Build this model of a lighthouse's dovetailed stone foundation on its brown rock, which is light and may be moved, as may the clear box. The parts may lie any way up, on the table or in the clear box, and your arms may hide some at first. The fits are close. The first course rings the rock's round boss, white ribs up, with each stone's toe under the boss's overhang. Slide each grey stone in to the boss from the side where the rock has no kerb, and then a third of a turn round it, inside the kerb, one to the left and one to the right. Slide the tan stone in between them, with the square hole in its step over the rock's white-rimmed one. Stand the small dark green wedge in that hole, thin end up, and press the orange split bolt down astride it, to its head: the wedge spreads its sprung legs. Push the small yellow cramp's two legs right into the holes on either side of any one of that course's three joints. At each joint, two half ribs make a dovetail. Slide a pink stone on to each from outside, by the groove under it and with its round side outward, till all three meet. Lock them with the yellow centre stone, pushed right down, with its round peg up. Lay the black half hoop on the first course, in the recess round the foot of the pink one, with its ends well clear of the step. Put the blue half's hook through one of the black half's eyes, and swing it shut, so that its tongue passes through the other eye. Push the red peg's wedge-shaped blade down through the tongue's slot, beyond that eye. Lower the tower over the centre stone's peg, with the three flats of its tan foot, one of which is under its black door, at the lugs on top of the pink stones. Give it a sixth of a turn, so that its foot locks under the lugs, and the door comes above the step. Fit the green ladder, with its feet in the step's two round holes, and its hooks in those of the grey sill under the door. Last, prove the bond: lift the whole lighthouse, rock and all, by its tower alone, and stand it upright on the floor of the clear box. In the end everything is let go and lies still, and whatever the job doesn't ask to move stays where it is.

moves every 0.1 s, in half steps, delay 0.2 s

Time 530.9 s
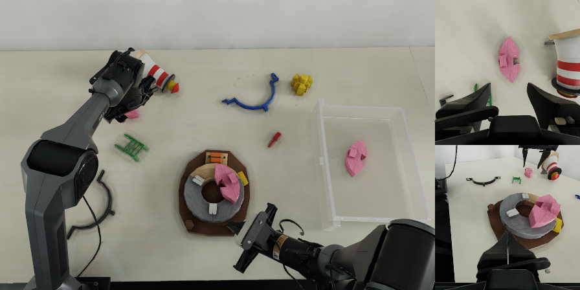C565 R508697290428558537547502588000 L441695369483597515563499578070

R508512497497502495500 L477494533509492502500
R510512498497502495500 L484490531512494502500
R508510497497500495500 L488488529513496500500
R508512497497500495500 L492486528513498500500
R508512497497500495500 L492486528511500499500
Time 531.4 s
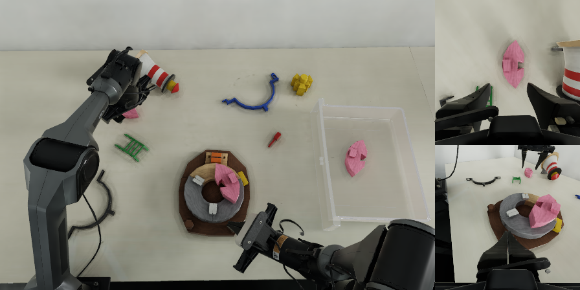C565 R508697290428558537547502588000 L438696370481597513559501581070

R510510498497502495500 L492486528511500499500
R510510498497502495500 L492486528511500499500
R510512498497500495500 L495488525510500501500
R508512497497500495500 L497492516507500501500
R508512497497500495500 L500496513
